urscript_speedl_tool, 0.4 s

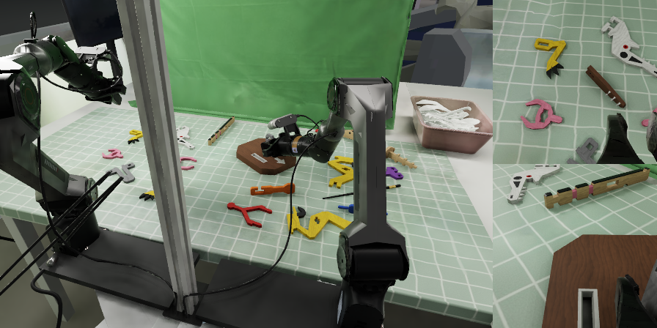R 66 475 860, -59 37 71, 77 0 64, 22. L -355 303 805, 15 67 73, 98 0 -20, 22. Camera 531, 0 54 84, 100 0 0

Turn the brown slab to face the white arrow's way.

speedl(in_tool([-0.006, 0.015, -0.042, -0.04, -0.02, 0.04]), a=5) # right
rq_move(201) # right
speedl(in_tool([0.000, 0.000, 0.000, 0.00, 0.00, 0.00]), a=5) # left
rq_move(198) # left
